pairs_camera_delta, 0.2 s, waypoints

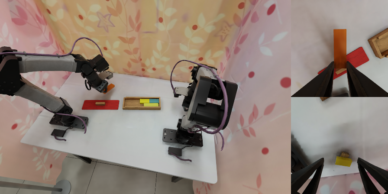R 235 39 755, -5 58 82, 38 -75 55, 78. L -253 -43 812, 12 42 90, 84 44 -32, 28. Camera 707, 0 -60 -80

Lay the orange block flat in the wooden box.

R: position x=+18 y=-2 z=-6 rotation rx=+0.0 ry=+1.4 rz=+0.3 grip=+3 | L: position x=+40 y=+0 z=-11 rotation rx=+0.6 ry=+9.7 rz=+10.2 grip=-10
